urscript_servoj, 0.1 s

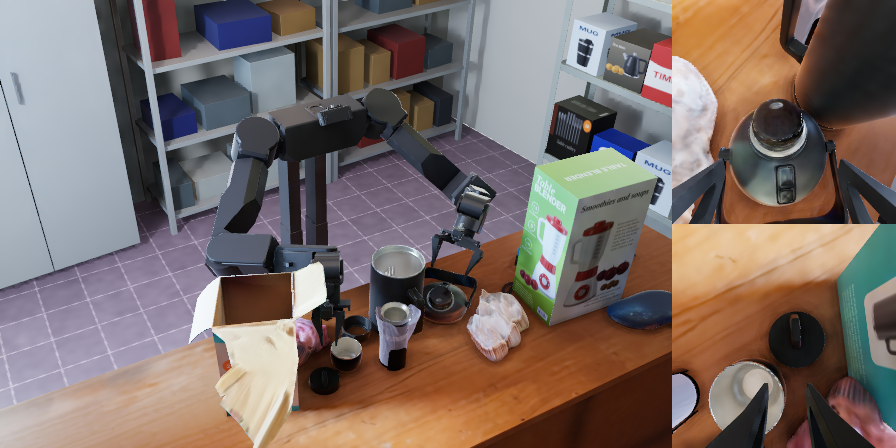R joints -62 33 61 -85 -40 -73 89, 683 -284 93, 43 -22 -88, -51 -86 -3, 29. L joints 53 -27 -37 87 67 -15 -81, 638 93 128, 28 -57 -78, -82 -56 11, 84. Torso joints 12. Base. Camera 1726 -857 1235, -72 41 -56, 49 87 0
servoj([-1.0897, 0.5757, 1.0688, -1.4802, -0.6916, -1.2676, 1.5533]) # right
rq_move(182) # right
servoj([0.9233, -0.4704, -0.6534, 1.5230, 1.1659, -0.2634, -1.4118]) # left
rq_move(40) # left
set_torso([0.012])
set_base([0.000, 0.000, 0.0000])

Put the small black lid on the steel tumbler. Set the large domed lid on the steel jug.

servoj([-1.2394, 0.5067, 1.2018, -1.1834, -0.9140, -1.2715, 1.5535]) # right
rq_move(180) # right
servoj([1.0110, -0.4451, -0.7526, 1.3694, 1.2019, -0.3221, -1.3976]) # left
set_base([0.000, 0.000, -0.0007])
